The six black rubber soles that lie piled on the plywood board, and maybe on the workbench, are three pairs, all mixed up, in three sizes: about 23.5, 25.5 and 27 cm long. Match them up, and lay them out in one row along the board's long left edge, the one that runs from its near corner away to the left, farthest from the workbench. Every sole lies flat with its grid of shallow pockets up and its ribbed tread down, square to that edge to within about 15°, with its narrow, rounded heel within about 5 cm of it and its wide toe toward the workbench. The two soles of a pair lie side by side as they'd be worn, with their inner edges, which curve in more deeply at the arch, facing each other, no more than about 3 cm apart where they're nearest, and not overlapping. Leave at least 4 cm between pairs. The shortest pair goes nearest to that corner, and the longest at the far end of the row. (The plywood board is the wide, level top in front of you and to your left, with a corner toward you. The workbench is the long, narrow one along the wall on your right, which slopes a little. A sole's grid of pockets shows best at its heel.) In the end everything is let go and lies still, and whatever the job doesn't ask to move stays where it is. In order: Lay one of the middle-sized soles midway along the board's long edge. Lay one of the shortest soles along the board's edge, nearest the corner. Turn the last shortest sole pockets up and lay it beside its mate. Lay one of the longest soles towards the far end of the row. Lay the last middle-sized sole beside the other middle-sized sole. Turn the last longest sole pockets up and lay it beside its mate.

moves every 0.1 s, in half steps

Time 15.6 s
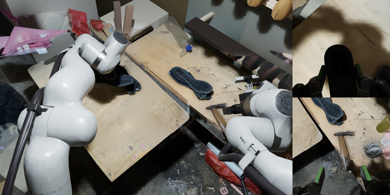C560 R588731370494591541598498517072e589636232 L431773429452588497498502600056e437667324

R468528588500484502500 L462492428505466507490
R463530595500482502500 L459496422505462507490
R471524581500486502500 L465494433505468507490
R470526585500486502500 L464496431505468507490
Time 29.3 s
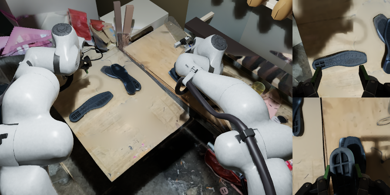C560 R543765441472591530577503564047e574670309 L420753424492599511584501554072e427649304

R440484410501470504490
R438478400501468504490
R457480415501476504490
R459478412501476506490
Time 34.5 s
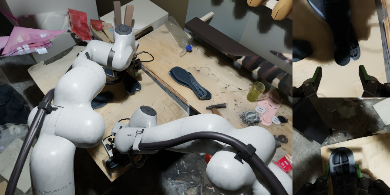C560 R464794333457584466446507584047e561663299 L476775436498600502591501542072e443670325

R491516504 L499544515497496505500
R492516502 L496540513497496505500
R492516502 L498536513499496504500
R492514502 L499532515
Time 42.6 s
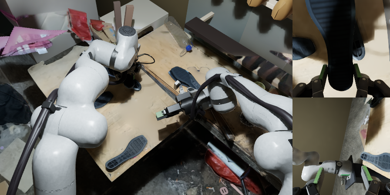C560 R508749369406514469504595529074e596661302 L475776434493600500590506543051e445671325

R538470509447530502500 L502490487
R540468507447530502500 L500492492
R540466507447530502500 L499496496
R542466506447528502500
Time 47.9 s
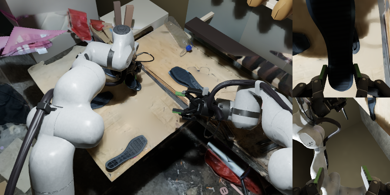C560 R526735381402500519490587451074e597648286 L479773431506600498590496544051e441668324

L522440412498502447490
L522434400498502445490
L522434394498502447490
L524436390500502449490
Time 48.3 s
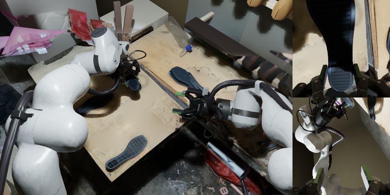C560 R526736381402500519491587451074e597648286 L483766424531595497585473545051e434660318

L526438389500502449490
L526442391500502449490
L524442392500502449490
L525444395501502451490
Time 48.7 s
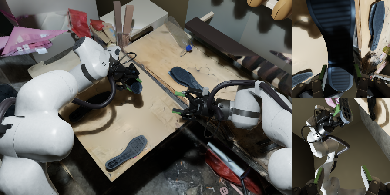C560 R526736380402500519491587451074e597648286 L488756412561579497571447546051e427652308

L526444393501502451490
L528442391498504449490
L529440388498506449490
L528438391498506449490
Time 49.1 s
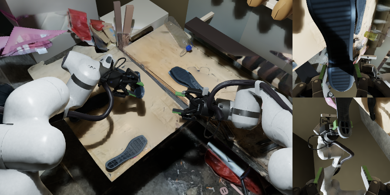C560 R526736380402500519491587451074e597648286 L493748401581559498553429546051e424648301

L530438392498506449490
L531438394498504447490
R478498504 L529440399499504451490
R459498508 L527446407500504455490
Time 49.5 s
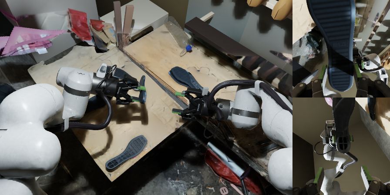C560 R525735380402500518491587451074e597648286 L497740390594535497532417546051e422646297

R445500513 L523454416499504464490
R454502515 L516466436499504476490
R461502520 L515470442498504480490
R470502522498506500500 L514470446499504482490
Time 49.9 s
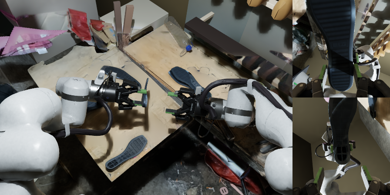C560 R518735380401500516492587451074e595649287 L499736385598522497520414547051e421645295

R474502523498508500500 L515470448501504484490
R474502521498508500500 L513472451501504485490
R475502519498506500500 L511474453500504488490
R477504519498506502500 L511476453500504488490
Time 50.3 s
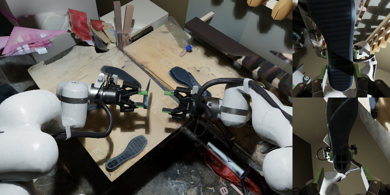C560 R515735381401501516492587451074e595649287 L500734382599515497515413546051e421645295

R479504518498506502500 L509476453500504488490
R479504520498506502500 L509476453500504488490
R483504519498506500500 L508480458500502490490
R489502518498506500500 L507482464499502494490
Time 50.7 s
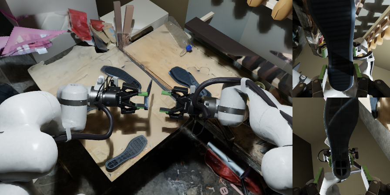C560 R512735381401500516492587451074e594649289 L501732380600509497509412547051e421645295

R493502516498508500500 L508484466
R497502515498508500500 L506486468
R497502515498508500500 L506486468
R498502513498506500500 L506486468
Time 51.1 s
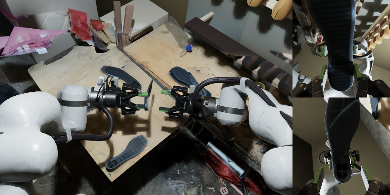C560 R512735383402500517492587451074e594650289 L501732379600508497509412547051e421644294

R498502509 L505488473
R497502505 L502492481
L500496490
hold
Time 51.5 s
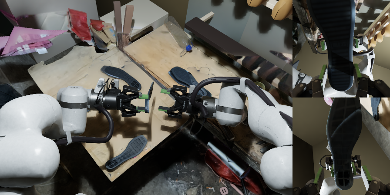C560 R511735383402500519491586451074e594650289 L502731375600509496509412547051e423643292

hold
L501500504
L501500506
L501500504
R482498503 L501500504
R464498505 L501500504
R454498507500500502500 L501500504
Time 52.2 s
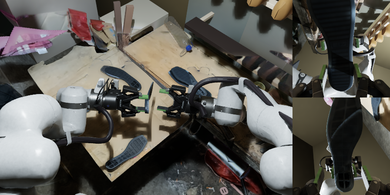C560 R509735384402500519490586450074e593650289 L502731375600509496510412547051e423643291

R454498507 L501500504
R461500508 L501500504
R471500510 L501500504
R477500508 L501500504
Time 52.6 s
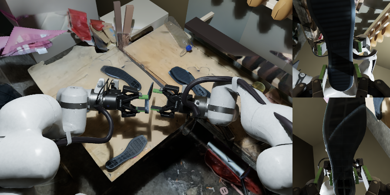C560 R503735384402500519490586450074e591650290 L502731375600509496509412547051e423643291

R481500510 L501500504
R481500508
R481500508
R481500508
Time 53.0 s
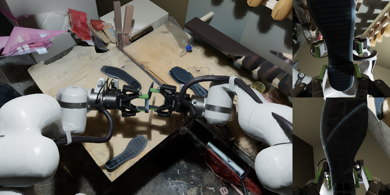C560 R500735385402499519490586450074e591651291 L502730376600508496509412547051e423643292

R487500507
R493500505
R497500505
R499500504
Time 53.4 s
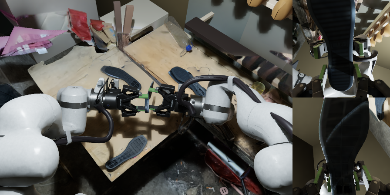C560 R499735385402499519490586450074e590651292 L502730376600508496509412547051e422643292

hold
hold
hold
hold
